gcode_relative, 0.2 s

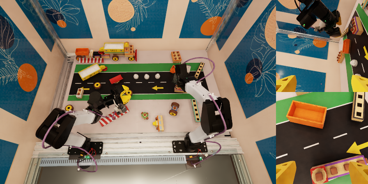R 402 -293 120, 63 -27 -73, -34 -94 5, 65. L 258 51 197, 37 -93 5, -15 -11 -98, 65. Camera -166 -1 943, 50 -1 -87, -1 -100 0

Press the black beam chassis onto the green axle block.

T1 G91 G1 X5.4 Y-15.0 Z-7.9 A0.2 B0.3 C-1.3 S65.4
T2 G91 G1 X0.0 Y0.0 Z0.0 A0.0 B0.0 C0.0 S65.9
